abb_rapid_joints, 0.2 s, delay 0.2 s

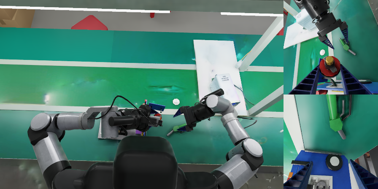R joints -44 -60 42 -72 -109 76 -9, 359 -220 112, -10 55 -83, -97 -25 -5, 75. L joints -65 51 -51 -132 58 58 99, 327 -88 302, 26 -73 -63, -90 6 -44, 41. Camera 30 -11 1227, 41 0 -91, 3 -100 1
T_ROB_R: MoveAbsJ [-44.4,-60.2,41.9,-71.9,-108.9,76.1,-9.2], vmax, fine, tool0;
T_ROB_R: g_MoveTo 75.0;
T_ROB_L: MoveAbsJ [-65.4,50.6,-51.3,-131.6,57.7,57.6,99.1], vmax, fine, tool0;
T_ROB_L: g_MoveTo 41.3;

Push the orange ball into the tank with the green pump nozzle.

T_ROB_R: MoveAbsJ [-47.9,-61.7,45.7,-71.9,-101.5,76.9,-9.0], vmax, fine, tool0;
T_ROB_R: g_MoveTo 76.1;
T_ROB_L: g_MoveTo 0.0;
